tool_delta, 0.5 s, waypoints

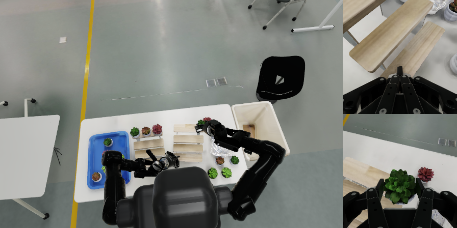R 173 1093 431, -22 82 53, 93 0 37, 58. L 27 1287 263, 52 76 38, 59 -1 -81, 0. Camera 1356, -1 91 41, 100 1 0

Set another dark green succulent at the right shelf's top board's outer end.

R495499510500500500482 L500500500500500500500
